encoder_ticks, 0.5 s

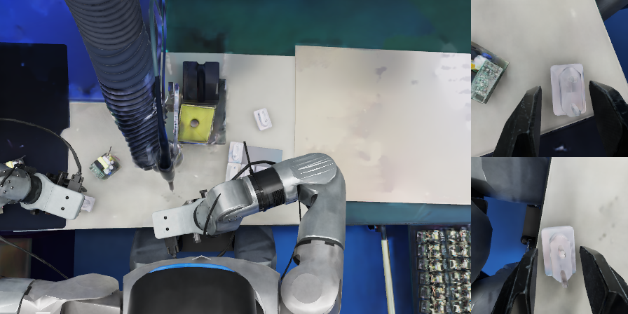R joints -66 -22 81 -30 78 70 -22, 108 26 23, -6 33 -94, 99 17 0, 32. L joints -23 89 -57 13 -15 -41 -58, 145 240 24, -17 -47 -86, -94 34 0, 34. Camera 142 -4 857, 10 -8 -99, -1 -100 8
1300,1795,2973,1704,2936,2848,1793,32,1786,3063,1400,2200,1873,1583,1384,34

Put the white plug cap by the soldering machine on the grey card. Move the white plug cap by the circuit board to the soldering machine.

1301,1795,2974,1705,2934,2846,1793,29,1788,3062,1397,2202,1877,1581,1384,29
